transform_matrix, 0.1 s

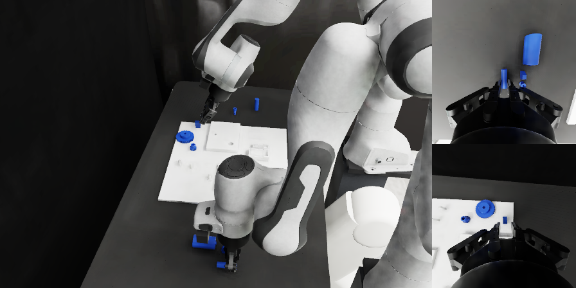R 553 -324 52, 45 5 -89, 11 -99 0, 28. L 387 236 28, 0 -1 -100, 2 -100 1, 14. Camera 345 798 880, 11 -76 -64, -99 -15 0
right matrix: 0.887 0.108 0.449 0.553 0.096 -0.994 0.051 -0.324 0.452 -0.002 -0.892 0.052; gripper: 0.028
left matrix: 1.000 0.021 0.000 0.387 0.021 -1.000 -0.005 0.236 0.000 0.005 -1.000 0.028; gripper: 0.014

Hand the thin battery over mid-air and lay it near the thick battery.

right matrix: 0.885 0.125 0.448 0.555 0.111 -0.992 0.058 -0.322 0.452 -0.001 -0.892 0.034
left matrix: 1.000 0.021 -0.001 0.386 0.021 -1.000 -0.005 0.236 -0.001 0.004 -1.000 0.024; gripper: 0.004
